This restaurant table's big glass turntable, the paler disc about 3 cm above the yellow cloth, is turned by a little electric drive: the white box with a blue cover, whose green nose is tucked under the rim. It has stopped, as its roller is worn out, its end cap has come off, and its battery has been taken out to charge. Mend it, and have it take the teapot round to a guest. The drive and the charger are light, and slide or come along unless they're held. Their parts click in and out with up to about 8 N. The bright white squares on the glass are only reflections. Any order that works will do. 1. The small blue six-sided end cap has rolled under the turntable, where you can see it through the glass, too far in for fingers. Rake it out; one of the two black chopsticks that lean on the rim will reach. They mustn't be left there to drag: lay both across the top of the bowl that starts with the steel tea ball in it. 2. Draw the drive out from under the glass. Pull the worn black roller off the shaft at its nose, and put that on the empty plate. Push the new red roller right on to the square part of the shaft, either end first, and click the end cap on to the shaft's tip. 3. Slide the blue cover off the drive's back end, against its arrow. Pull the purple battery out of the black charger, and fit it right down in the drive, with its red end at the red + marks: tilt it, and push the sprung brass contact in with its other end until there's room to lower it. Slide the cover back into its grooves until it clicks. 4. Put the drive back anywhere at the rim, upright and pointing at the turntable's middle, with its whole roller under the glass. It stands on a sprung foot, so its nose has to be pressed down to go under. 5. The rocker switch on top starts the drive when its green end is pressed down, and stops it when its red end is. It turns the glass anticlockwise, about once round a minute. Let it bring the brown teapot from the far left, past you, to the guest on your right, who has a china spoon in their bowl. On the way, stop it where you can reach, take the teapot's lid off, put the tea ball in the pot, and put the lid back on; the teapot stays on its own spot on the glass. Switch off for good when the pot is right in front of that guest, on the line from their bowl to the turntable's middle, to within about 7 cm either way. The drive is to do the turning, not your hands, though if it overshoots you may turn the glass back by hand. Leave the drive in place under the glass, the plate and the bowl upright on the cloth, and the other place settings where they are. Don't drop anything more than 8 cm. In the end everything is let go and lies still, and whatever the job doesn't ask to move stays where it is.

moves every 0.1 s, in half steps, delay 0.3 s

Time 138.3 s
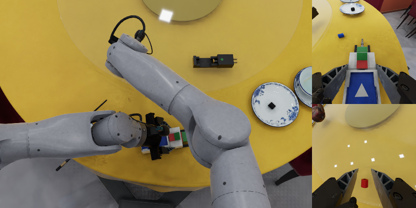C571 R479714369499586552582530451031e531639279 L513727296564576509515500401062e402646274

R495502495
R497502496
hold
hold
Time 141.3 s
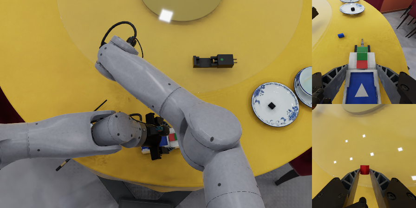C571 R472716363496589545581529448021e527640278 L513727296564576509515500401062e402646274

hold
hold
hold
R501496506502498500490e500498502
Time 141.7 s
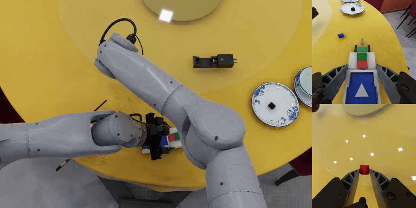C571 R472713363496589545581529449021e529639279 L513727296564576509515500401062e402646274

R504490518508496497490e504496501
R507480533518492496490e509492505
R509470547525486492490e515488506
R510460557531480490490e519486507
R509450563537476489490e523482509
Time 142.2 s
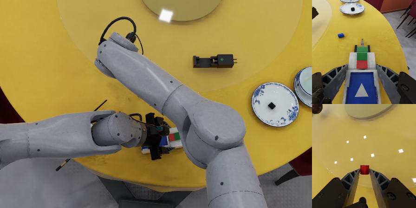C571 R473712366496587548582531451021e529639279 L513727296564576509515500401062e402646274

R505444564541470486490e528478510
R502440558542464484490e532474510
R495438549542458482490e536472509
R491442538541452478490e538468509
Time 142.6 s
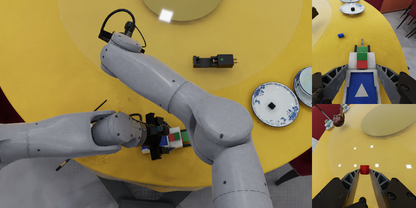C571 R474703377493574567590534473021e533636281 L513727296564576509515500401062e402646274

R487452520539446476490e540466509
R488468500535442473490e541464506
R493488479528440470490e543462504
R500508460520436469490e543460502
